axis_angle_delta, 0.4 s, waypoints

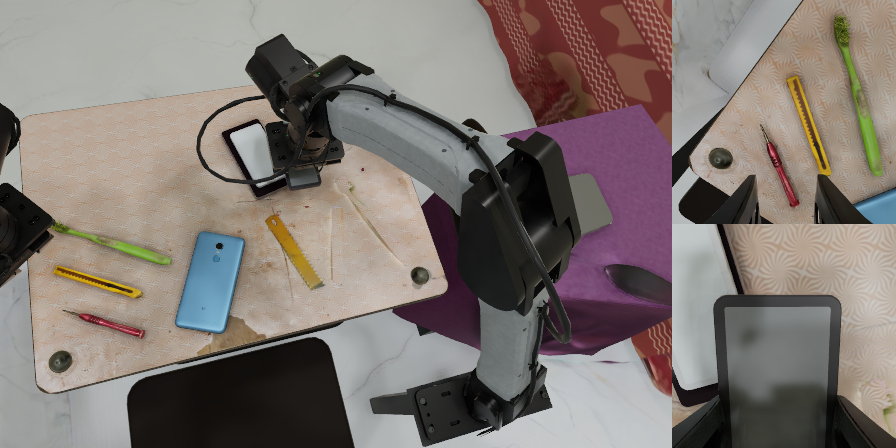R 413 -121 75, 25 -2 -97, 0 -100 2, 53. L 299 244 153, 9 10 -99, 65 -76 -1, 29. Camera 62 1 728, 33 -21 -92, -25 -96 14

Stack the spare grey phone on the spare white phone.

right position: 4.8 5.4 -0.4; rotation: 0.00 0.00 1.00 14.7; gripper: 4.2
left position: 0.0 0.0 0.0; gripper: 3.0
